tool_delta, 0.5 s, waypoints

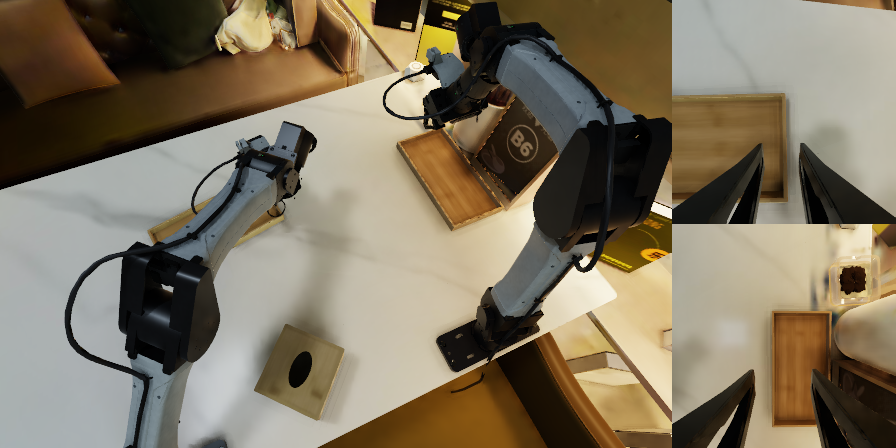R 215 536 545, -15 92 36, 91 -1 40, 54. L -156 641 445, -35 79 50, 83 2 56, 35. Camera 710, 0 88 48, 100 0 0

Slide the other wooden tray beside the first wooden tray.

R500500500500500500501 L476507522498499499501
